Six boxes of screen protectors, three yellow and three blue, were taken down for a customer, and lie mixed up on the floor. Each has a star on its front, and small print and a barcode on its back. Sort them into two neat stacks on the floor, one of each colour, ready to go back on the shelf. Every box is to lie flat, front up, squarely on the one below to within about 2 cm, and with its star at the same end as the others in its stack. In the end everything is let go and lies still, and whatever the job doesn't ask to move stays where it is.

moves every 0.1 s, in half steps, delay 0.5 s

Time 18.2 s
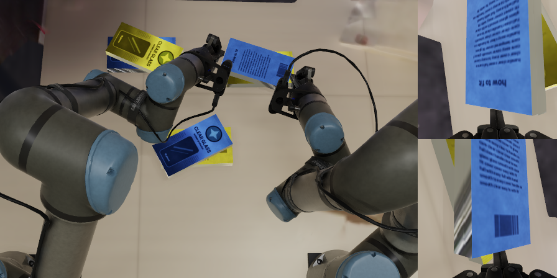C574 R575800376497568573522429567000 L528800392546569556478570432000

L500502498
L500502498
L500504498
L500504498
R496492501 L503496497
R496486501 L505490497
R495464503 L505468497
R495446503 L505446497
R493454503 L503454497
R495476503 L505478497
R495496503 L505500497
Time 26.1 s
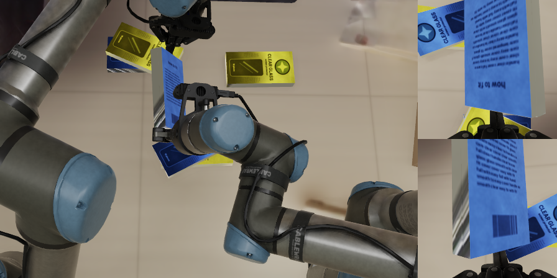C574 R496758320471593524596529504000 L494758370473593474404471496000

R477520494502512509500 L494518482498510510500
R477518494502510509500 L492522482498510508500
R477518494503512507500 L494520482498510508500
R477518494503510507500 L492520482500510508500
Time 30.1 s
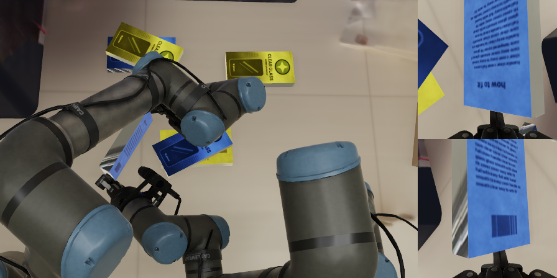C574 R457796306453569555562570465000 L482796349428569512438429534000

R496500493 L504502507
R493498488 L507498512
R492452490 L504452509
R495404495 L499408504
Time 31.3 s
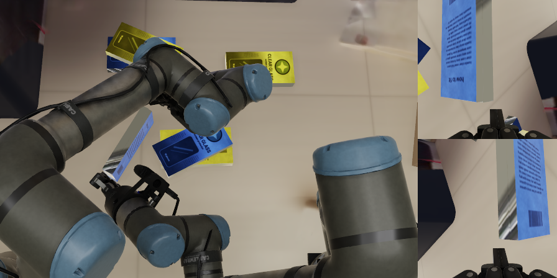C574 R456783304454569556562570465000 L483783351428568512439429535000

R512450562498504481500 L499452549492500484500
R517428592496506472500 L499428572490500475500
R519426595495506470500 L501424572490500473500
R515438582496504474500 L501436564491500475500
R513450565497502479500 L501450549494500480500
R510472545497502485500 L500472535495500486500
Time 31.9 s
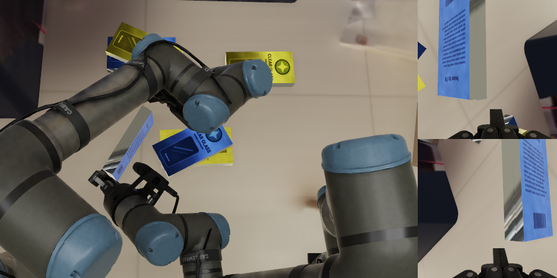C574 R456780307456570556564568464000 L483780353430570511437431536000

R510482537498502489500 L499482529496500489500
R507490530498502491500 L500492525496500491500
R507500530498500489500 L500502525498500491500
R507506532498500489500 L500506525498498491500
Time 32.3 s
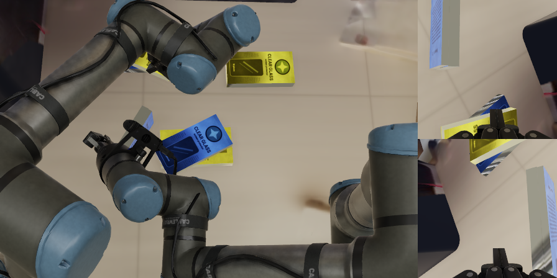C574 R459768322470578556573556461000 L483768365441580507428443540000

R507512532498500489500 L500510525496498491500
R507510532498502489500 L500510525496500491500
R506512528498502489500 L500514525496500491500
R508516529500502490500 L499518522498500491500
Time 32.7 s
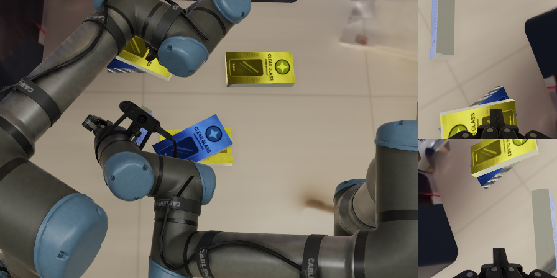C574 R461764330477581555577549459000 L483764371448585505423451541000

R506520528500500492500 L499520522497500493500
R506520528500500492500 L501520523497500493500
R506518528498500491500 L501520523496500493500
R506518528498500489500 L501520523496498491500
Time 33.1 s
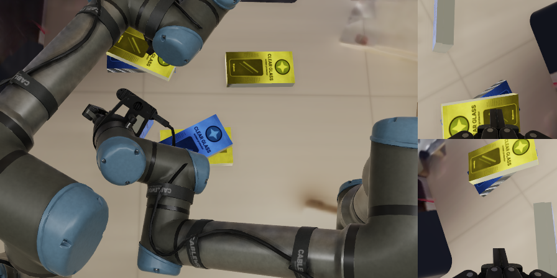C574 R462765335482582554580544459000 L483765374452588503421455541000

R508520529498500489500 L501520523498500491500
R506520526500500490500 L499520520498500491500
R506518528500502492500 L499518520497500493500
R506518528500502492500 L499520520497498493500
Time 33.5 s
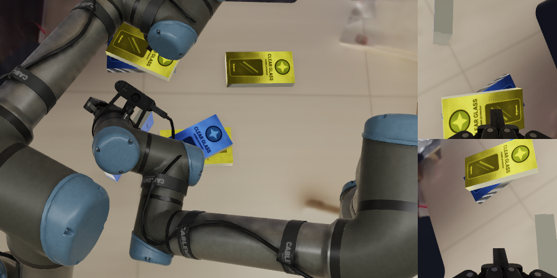C574 R463769340488583554582539458000 L483768379457590501418460542000

R508520529498500491500 L501520523497498493500
R508520527498500489500 L501520523498500491500
R506520528498500489500 L501520523496500491500
R506520528500500490500 L501520523498500491500
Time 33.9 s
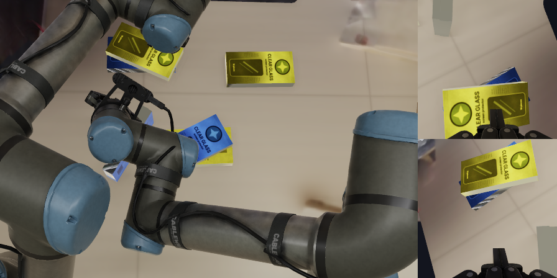C574 R464772345493584554584534458000 L483771383462593500416466543000

R508520529500500490500 L499522520498500491500
R508518529500500492500 L499520520497500493500
R506518528500500492500 L499522520496500493500
R506518528500500492500 L501520523497498493500
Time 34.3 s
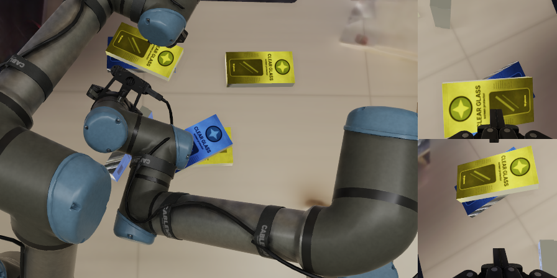C574 R465775350498585553586529457000 L483774386467594498414470543000

R506520528500500490500 L499520520498498491500
R508520529498500489500 L499520520498498491500
R508520529498500489500 L499520522496500491500
R508518529500500490500 L501520523498500491500
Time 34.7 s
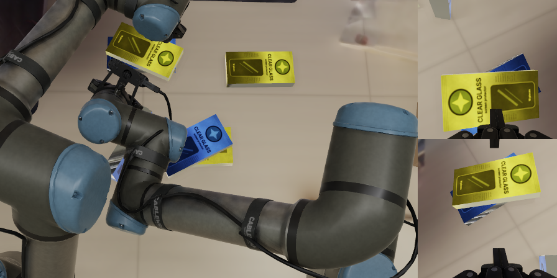C574 R466778354502585553587525457000 L483777389471596497413475543000

R506520528500500490500 L501520523498500491500
R506520526500500492500 L501520521497500493500
R506520526498500491500 L499522520497500493500
R508518527500500492500 L499520520497498493500
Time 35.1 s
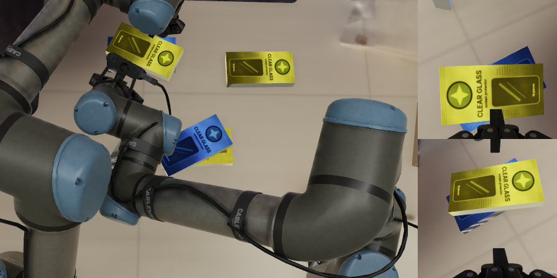C574 R467781360507584553589519458000 L483780393477597495412481542000

R506516528500500490500 L499520520498498491500
R507516524500500492500 L500518518497498493500
R505516522500500492500 L500516516497500493500
R506514520499500494500 L501514515
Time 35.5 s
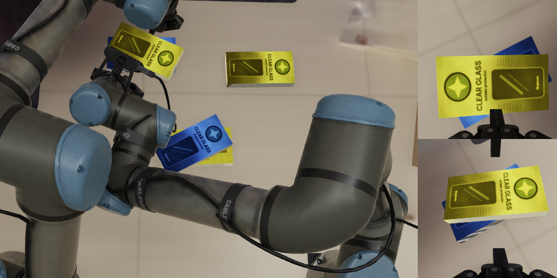C574 R468785365512584553590514458000 L484783397481598494411486543000

R504512517499500494500 L501514515499500496500
R505512515 L499512512499500496500
R505512514499500494500 L499512512499500494500
R505510514 L500510510
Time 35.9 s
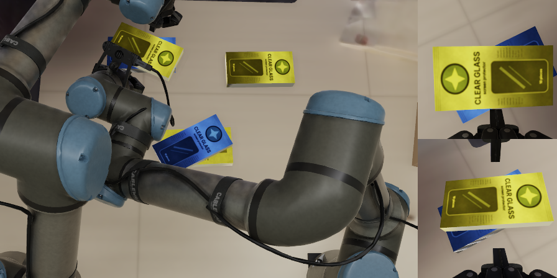C574 R468787369516583553590509458000 L484786401486599493410490542000

R503508513 L500510510499498496500
R504508511501500496500 L500510508
R502508511 L500510508
R502506509 L499508506
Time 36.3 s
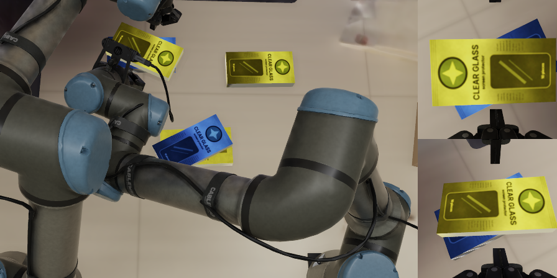C574 R469789372519583553591506458000 L484788403489599492410493542000

R503506507499498498500 L499508506499500498500
R503504507 L499506506
R503506507 L501508506
R503506507500500498500 L501506504
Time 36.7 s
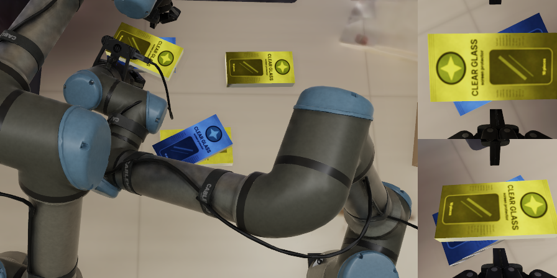C574 R470791374521582553591504458000 L484789404491599492409496541000

R503506507 L499506506499500498500
R503504507 L499506504
R503506505500500498500 L499506504
R501506506 L499506504
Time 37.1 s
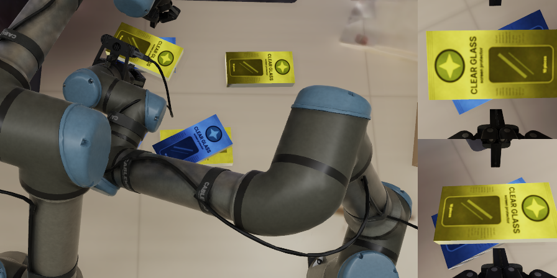C574 R470791375522582553591503459000 L484790405492599491409497541000

R501506506499500498500 L501506504
R501504506 L499508504499500498500
R503504505499500498500 L499506504
R503506505 L499506504
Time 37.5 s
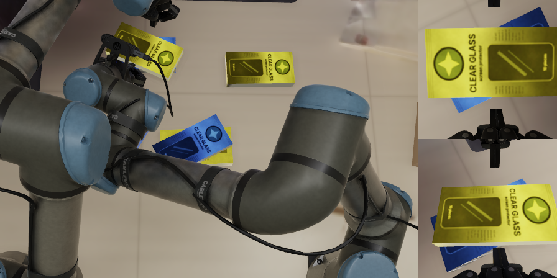C574 R470792376522582554591502459000 L484791406494599491409498541000

R503506505501500496500 L501506504
R503504505 L499506504
R501502502 L499506504
L500506502
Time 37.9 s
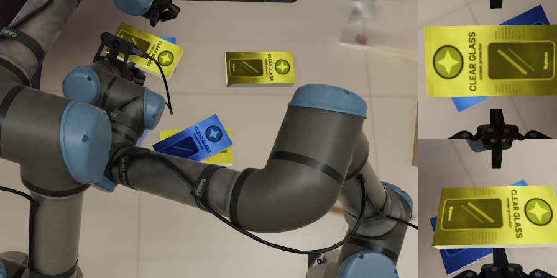C574 R470793377523582553591501459000 L484791407494599491409499541000

L500504502
hold
hold
hold
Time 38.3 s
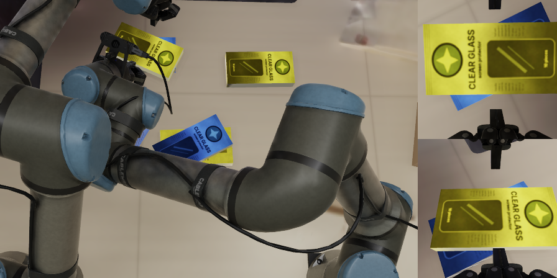C574 R470793378524581554591500459000 L484792407495599490409499541000

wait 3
R502510500 L500510498
R502516499 L500516498500498498500
R503522497 L503522497
R503520497 L503520497
R503518497 L502518499
R502516499 L500516498
R500516498 L502516499
R500516498 L500514498
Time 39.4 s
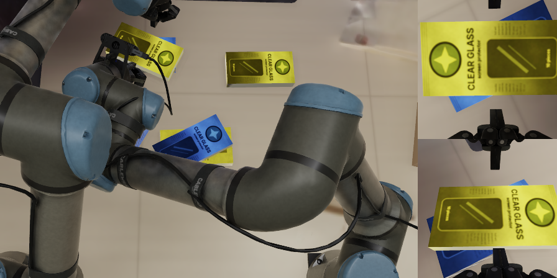C574 R470795378524581554591500459000 L484793407495599490409499541000

R500514498 L502514499
R500512498 L500512498
R500508500 L502510499
R500508500 L501508496
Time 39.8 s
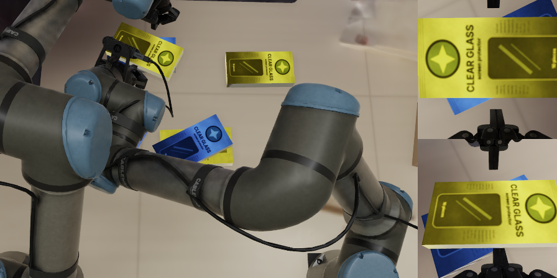C574 R471798378524581554591500459000 L484796407496599490409500541000

R501508502 L501508496
R501508502 L499508496
R503506503 L500504498
R503504503 L499504496
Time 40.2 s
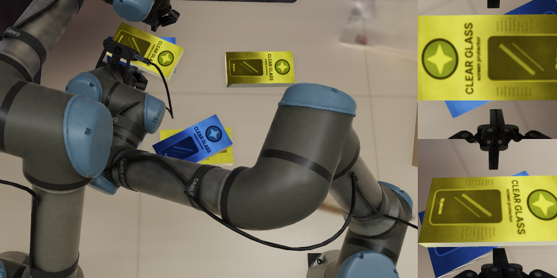C574 R471800378524581553591500459000 L484799407496599490409500541000

R503504503 L499502496
R503504505 L499502494
R503504505 L499498496
R503502505 L499498496
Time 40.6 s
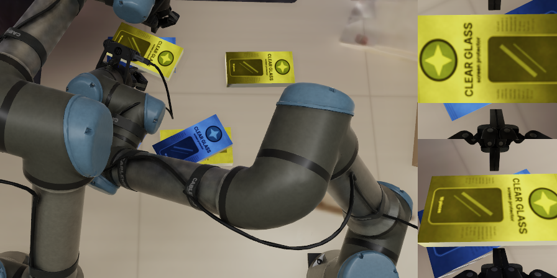C574 R471801378524581554591500459000 L484800407496599490409500541000

R501500504 L499498496
R503500505 L499496496
R503500505 L499496496
R503500505 L499496496
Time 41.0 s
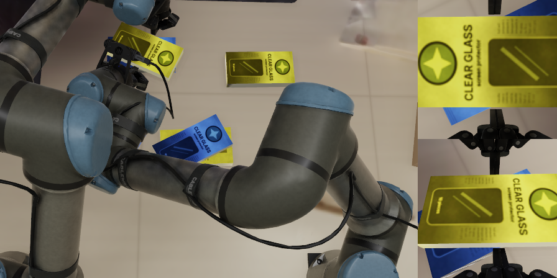C574 R471802378524581554591500459000 L484801406495599490409500541000

R503500505 L497496495
R503500507 L497494495
R503500507 L497496495
R503500505 L499498496
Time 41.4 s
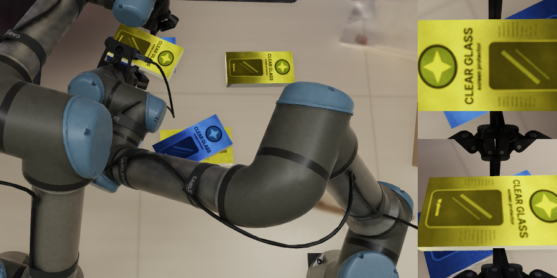C574 R472802379524581553591500459000 L483801405495599490409500541000

R503500505 L499498496
R503500505 L499498496
R505498505 L499498496
R505498505
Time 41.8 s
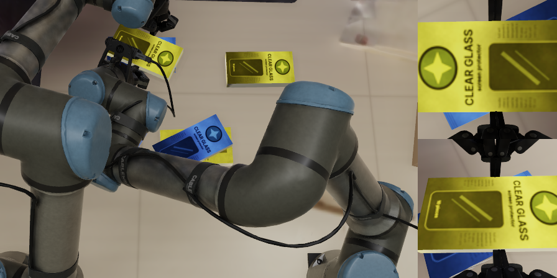C574 R472802379524581553591499459000 L483801405496599490409500541000

R505498505
R503498503
R505492505 L499494496
R505486505 L499488496
R505464505 L499464496
R503440505 L499444496
R503450507 L499454496
R503474507 L499480496
R503494505 L499498496
R505494505 L499500496
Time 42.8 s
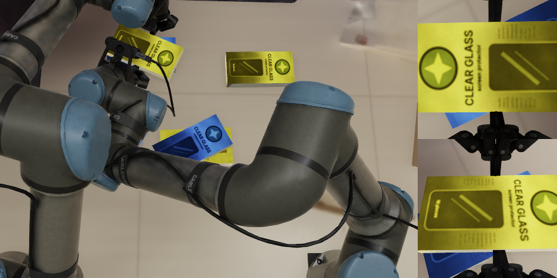C574 R472802380524581553591499459000 L483800405496599491409500541000

R505494505 L499500496
R505494505 L499500496
R505494505 L499500496
R505494505 L499500496
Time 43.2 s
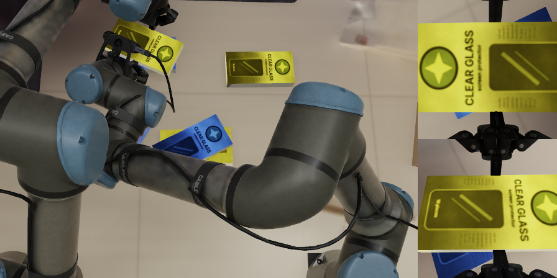C574 R472795380524581553591499459000 L483793405496599491409500541000

R534470502500496500500 L526476494498494501500
R566446497500490502500 L554454490498490501500
R592428495500486502500 L575436489498486501500
R590428493500486502500 L575440487498488501500
R590428495500488502500 L575440487496486501500
R590428493500488502500 L575442487496486501500
R590428495500488502500 L573442487496486501500
R590430495500486502500 L573440487498488501500
R581436495500488502500 L569446488498488501500
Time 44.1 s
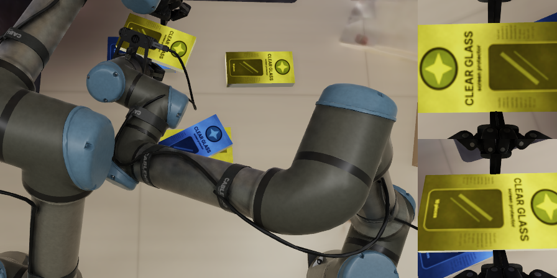C574 R483787378521582554594499465000 L492785404496599490406500535000

R575442495500490500500 L563452486498490501500
R556460497500492500500 L548472489496492501500
R544474498500494500500 L536486488496494499500
R533486500 L527496490
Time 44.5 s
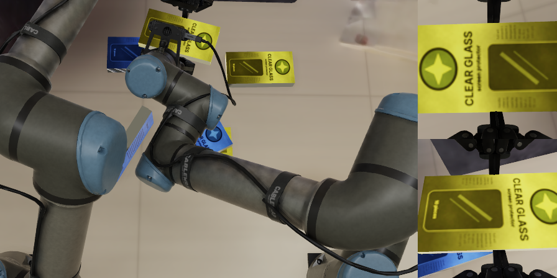C574 R496777377516582554596499472000 L504775403496599488404500527000

R533494500502496500500 L527502490498496501500
R534502502502496500500 L529510490498496501500
R533506500500494502500 L529516490
R531508501 L527518490498496500500
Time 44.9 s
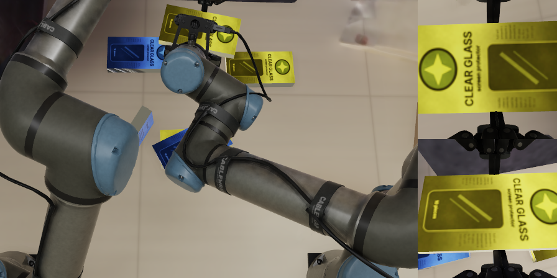C574 R510767375512583554598499480000 L516765402497599487402500520000

R531512501500496502500 L527520490
R529514501 L525522491498496501500
R531514501502496500500 L527522490498496501500
R529514501 L525522490
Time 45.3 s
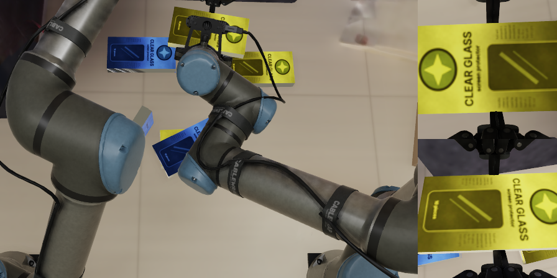C574 R516767374510583554599499483000 L520766401497599486401500517000

R529514501502496500500 L525522491498496500500
R529514501 L525522490498496500500
R529514501500496500500 L525522491
R529514501 L525522490500496502500
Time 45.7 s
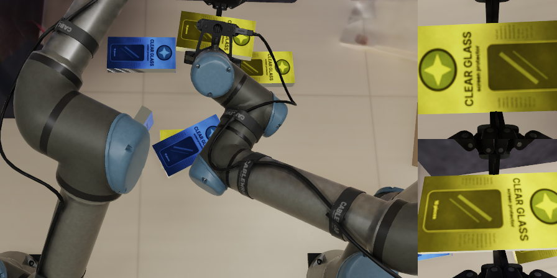C574 R521770374508584554599500485000 L524769401498599486401500515000

R529514501500496500500 L527524490
R529514501501496502500 L527522490498496501500
R529514501 L525522491
R529514501501496502500 L525522490498496500500
